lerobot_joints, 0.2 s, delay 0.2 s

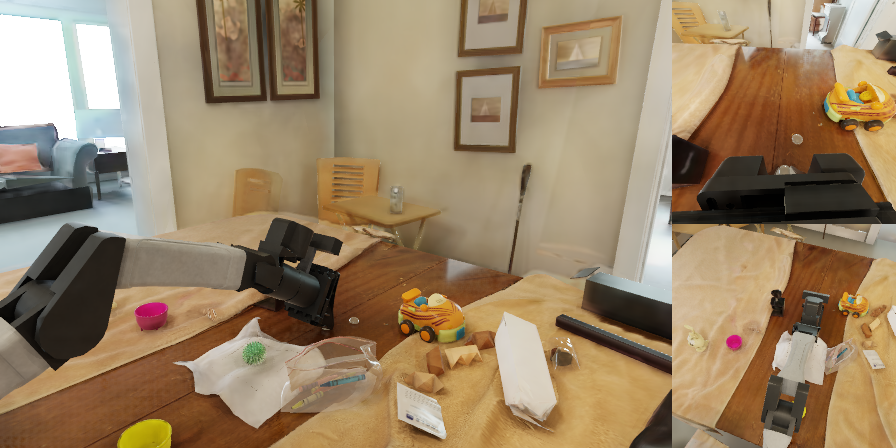R joints 11 157 137 -13 0 0, 682 131 13, 82 16 -55, 20 -98 0, 16. Camera 202 -449 424, 63 72 -28, 75 -66 0
{"j1.pos": 10.9, "j2.pos": 157.1, "j3.pos": 137.1, "j4.pos": -13.0, "j5.pos": -0.2, "j6.pos": -0.4, "grip.pos": 22}

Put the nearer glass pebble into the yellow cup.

{"j1.pos": 10.9, "j2.pos": 153.5, "j3.pos": 136.2, "j4.pos": -11.9, "j5.pos": -0.2, "j6.pos": -0.2, "grip.pos": 15}
